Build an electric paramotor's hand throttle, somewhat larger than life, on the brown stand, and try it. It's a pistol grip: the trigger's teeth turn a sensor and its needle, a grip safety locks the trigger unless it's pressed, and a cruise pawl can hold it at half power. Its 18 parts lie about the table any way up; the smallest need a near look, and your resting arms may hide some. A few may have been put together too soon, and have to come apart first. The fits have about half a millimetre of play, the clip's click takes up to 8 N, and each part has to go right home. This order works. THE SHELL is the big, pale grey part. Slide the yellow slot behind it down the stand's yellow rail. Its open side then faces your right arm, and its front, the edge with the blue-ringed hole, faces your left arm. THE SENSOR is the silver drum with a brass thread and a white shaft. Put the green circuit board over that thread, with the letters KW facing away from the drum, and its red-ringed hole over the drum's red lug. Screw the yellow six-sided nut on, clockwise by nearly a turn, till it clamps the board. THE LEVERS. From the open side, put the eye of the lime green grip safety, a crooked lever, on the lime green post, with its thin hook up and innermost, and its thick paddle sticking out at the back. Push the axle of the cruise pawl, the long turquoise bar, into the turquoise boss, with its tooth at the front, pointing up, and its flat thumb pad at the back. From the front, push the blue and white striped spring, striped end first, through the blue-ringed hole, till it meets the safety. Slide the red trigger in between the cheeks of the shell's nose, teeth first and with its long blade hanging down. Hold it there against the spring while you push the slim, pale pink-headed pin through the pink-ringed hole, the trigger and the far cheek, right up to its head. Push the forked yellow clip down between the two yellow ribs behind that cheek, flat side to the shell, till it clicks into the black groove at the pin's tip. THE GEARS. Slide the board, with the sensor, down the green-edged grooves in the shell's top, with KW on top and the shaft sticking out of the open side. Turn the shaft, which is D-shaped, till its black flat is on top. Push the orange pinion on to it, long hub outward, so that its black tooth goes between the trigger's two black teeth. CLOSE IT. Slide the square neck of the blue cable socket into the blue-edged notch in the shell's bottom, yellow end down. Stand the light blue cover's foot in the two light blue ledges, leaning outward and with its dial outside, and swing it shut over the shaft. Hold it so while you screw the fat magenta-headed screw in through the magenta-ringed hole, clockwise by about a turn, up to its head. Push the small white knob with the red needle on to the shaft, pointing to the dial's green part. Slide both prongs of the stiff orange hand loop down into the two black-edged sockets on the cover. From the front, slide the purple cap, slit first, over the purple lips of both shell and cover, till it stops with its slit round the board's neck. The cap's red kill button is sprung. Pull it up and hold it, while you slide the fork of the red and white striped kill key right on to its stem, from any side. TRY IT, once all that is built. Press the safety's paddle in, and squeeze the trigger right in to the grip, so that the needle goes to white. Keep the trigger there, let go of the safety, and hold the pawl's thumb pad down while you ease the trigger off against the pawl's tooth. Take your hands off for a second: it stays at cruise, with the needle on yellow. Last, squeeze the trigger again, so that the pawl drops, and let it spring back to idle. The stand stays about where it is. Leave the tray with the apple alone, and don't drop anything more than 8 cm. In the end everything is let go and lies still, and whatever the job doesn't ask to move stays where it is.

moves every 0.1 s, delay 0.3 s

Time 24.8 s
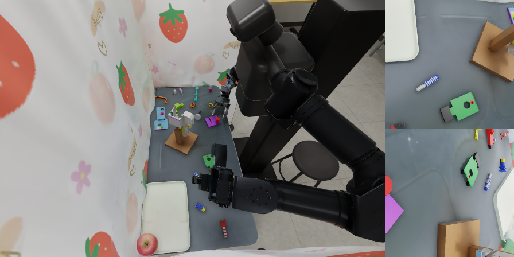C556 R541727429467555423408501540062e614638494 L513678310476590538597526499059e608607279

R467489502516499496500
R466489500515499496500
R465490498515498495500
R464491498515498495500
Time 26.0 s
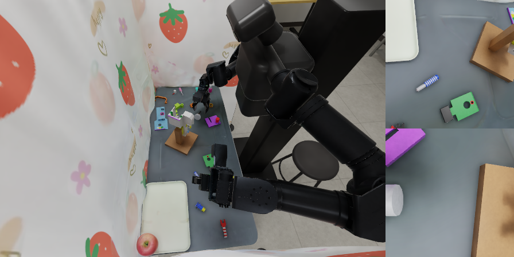C556 R513724436490596472407500536062e584659492 L513678310476590538597526499059e608607279

R494506498502500500500
R495506499502499500500
R496504498502499499500
R497502499
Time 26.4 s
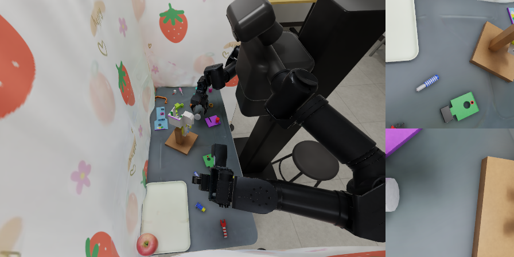C556 R511727435491596475407500536062e579661491 L513678310476590538597526499059e608607279

R497500498
hold
hold
hold
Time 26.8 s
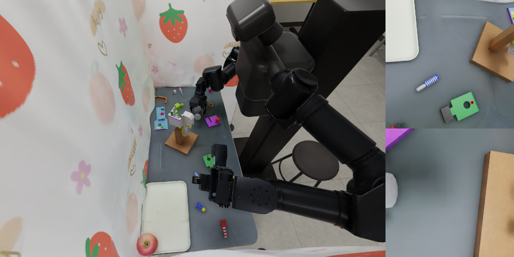C556 R510728435492597478406500535062e576662490 L513678310476590538597526499059e608607279

hold
R500506498499500501500
R500511497498499501500
R503510499
R501508500
R500508498
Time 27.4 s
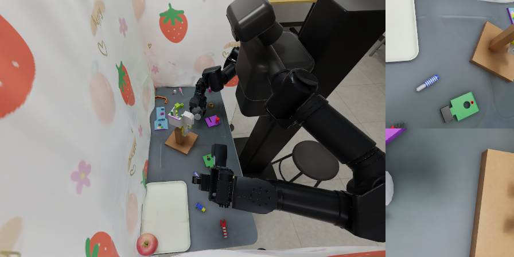C556 R509729434491597476406500534062e577662489 L513678310476590538597526499059e608607279

R500508498
R499506499
R499506499
R499507498
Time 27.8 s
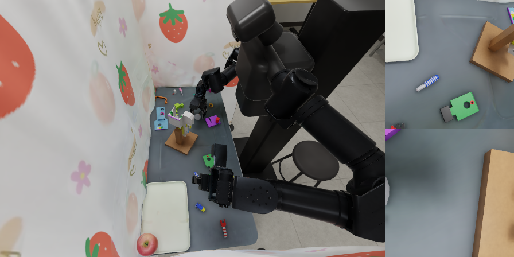C556 R510733433492597476406500534062e578663488 L513678310476590538597526499059e608607279

R499506498
R499503499
hold
hold
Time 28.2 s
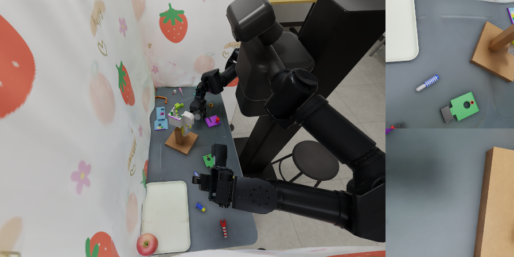C556 R510736433492597476406500534062e578663487 L513678310476590538597526499059e608607279

hold
R499500500500500500460
R500500500500500500460
R500500500500500500460
